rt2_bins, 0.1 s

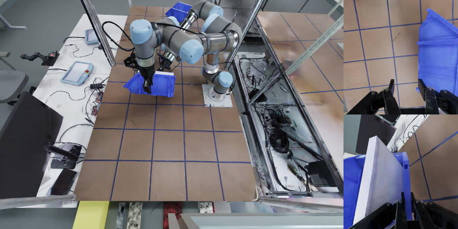R 548 389 217, 55 66 -51, -5 -58 -82, 14. L 546 656 436, 0 0 -100, -8 -100 0, 54. Camera 446 1133 1019, -3 -48 -88, -100 -1 4

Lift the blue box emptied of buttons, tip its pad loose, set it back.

0 128 128 126 123 128 128 255 128 128 128 128 128 128 98
